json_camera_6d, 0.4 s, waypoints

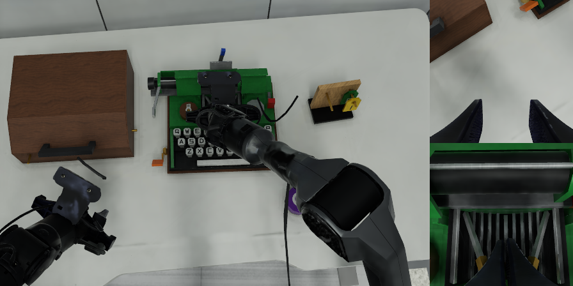R 14 -69 987, -2 -19 98, 100 -3 2, 0. L -215 118 820, 16 -12 98, 88 47 -9, 36. Camera 946, 0 -37 -93
{"right": {"position": [0.014, -0.069, 0.987], "rotation": [-0.027, -0.982, -0.188, 0.999, -0.031, 0.016], "gripper": 0.000}, "left": {"position": [-0.215, 0.118, 0.820], "rotation": [0.451, -0.873, -0.186, 0.878, 0.472, -0.086], "gripper": 0.036}}

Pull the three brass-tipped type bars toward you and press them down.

{"right": {"position": [0.013, -0.067, 0.966], "rotation": [-0.026, -0.982, -0.185, 0.999, -0.030, 0.018], "gripper": 0.051}, "left": {"position": [-0.215, 0.118, 0.820], "rotation": [0.452, -0.873, -0.185, 0.877, 0.472, -0.085], "gripper": 0.037}}
